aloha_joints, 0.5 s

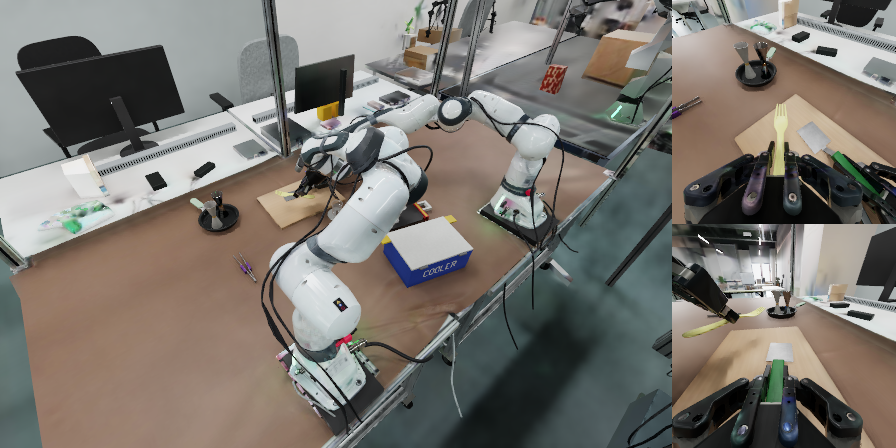R joints 16 75 37 -63 70 159 -127, 649 83 36, 19 90 -39, 98 -21 -1, 20. L joints -90 50 54 -109 -6 144 -88, 569 190 102, 46 42 -78, 68 -73 1, 15. Camera -352 753 964, 55 -46 -70, -64 -77 0
[-1.567, 0.871, 0.948, -1.904, -0.098, 2.515, -1.529, 0.18, 0.275, 1.307, 0.653, -1.100, 1.226, 2.769, -2.216, 0.24]

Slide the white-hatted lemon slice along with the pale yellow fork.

[-1.449, 1.005, 0.894, -1.807, -0.102, 2.553, -1.522, 0.00, 0.280, 1.330, 0.659, -1.067, 1.230, 2.775, -2.244, 0.00]
